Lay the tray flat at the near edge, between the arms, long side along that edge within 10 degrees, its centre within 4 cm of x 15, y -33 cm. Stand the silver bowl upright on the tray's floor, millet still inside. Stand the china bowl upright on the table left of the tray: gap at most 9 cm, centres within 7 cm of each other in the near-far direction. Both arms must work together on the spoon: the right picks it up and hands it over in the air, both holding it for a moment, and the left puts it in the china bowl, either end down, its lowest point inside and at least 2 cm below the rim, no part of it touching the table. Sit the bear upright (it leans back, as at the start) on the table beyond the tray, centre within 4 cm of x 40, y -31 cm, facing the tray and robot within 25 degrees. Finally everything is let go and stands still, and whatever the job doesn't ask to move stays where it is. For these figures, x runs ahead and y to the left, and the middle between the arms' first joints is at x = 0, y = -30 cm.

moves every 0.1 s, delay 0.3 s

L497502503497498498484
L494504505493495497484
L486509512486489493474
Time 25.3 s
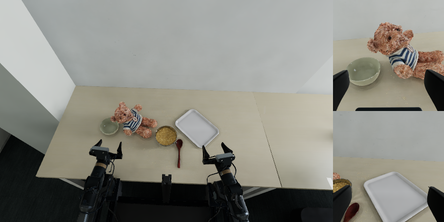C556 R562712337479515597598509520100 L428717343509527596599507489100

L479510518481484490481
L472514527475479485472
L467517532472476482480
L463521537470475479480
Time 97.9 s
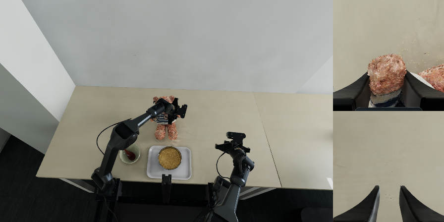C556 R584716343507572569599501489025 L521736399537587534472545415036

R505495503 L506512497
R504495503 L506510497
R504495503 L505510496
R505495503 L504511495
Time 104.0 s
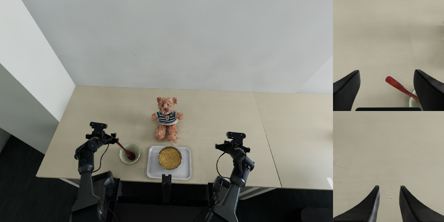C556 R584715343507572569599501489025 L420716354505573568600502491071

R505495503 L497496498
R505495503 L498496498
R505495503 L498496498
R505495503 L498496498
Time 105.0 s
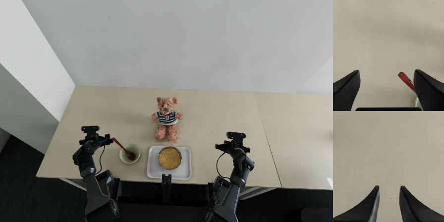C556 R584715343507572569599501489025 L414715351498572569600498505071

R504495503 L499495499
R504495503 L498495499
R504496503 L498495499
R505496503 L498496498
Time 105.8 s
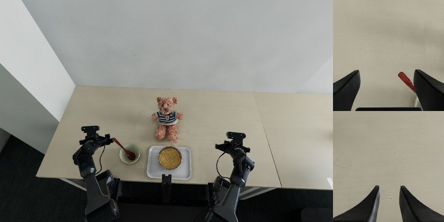C556 R584715343507572569599501489025 L414715351498572569600498505071

R504496503 L498495499
R504496503 L498496498
R504495503 L498496498
R505495503 L499495499
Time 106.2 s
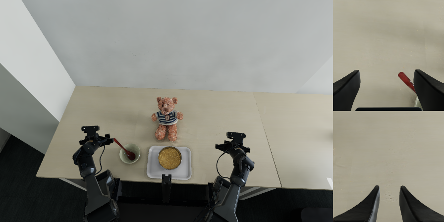C556 R584715343507572569599501489025 L414715351498572569600498505071

R505496503 L499495499
R505496503 L499495499
R504496503 L498495499
R504495503 L498495499
R504495503 L498495499
R505495503 L498495499
R505495503 L498495499
R505496503 L498495499
R504496503 L499495499
R504495503 L499495499
R504495503 L499496499
done
